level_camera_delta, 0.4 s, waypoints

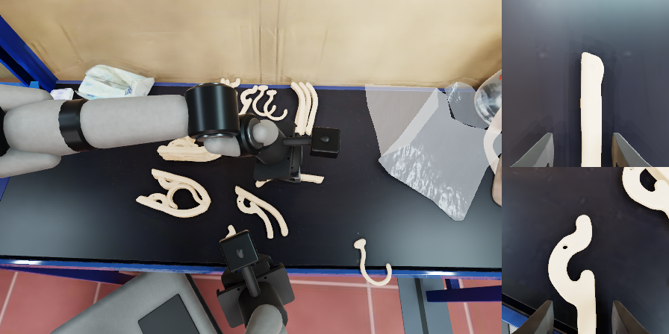R -28 532 66, -27 70 66, 93 0 38, 32. L 69 529 228, 49 87 -6, -15 1 -99, 31. Camera 550, -3 91 41, 100 3 0

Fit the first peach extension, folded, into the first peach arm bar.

R500500500500500500501 L502500496498501499501
